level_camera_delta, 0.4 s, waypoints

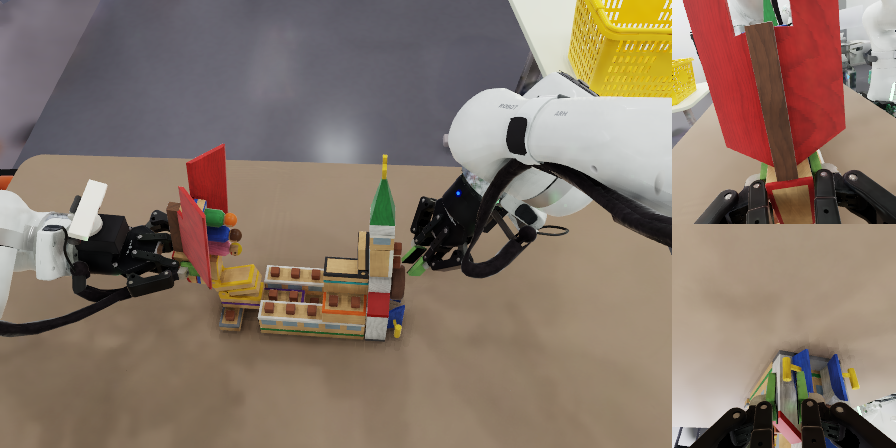R 123 711 490, -50 85 -17, 32 0 -95, 20. L -190 648 456, 100 6 -7, -7 0 -100, 32. Camera 778, 0 78 62, 100 0 0

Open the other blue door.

R500499500500500500501 L499500501500500500514
